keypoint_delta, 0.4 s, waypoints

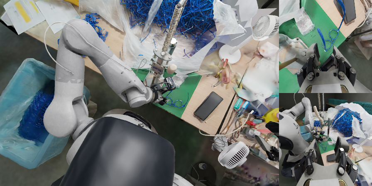R 390 482 -22, -64 8 76, 77 0 64, 59. L 152 831 145, 70 71 8, 32 -22 -92, 45. Camera 921, 0 98 20, 100 0 0

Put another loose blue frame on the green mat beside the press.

R500500500497500498504500503 L426486502461511432516504440
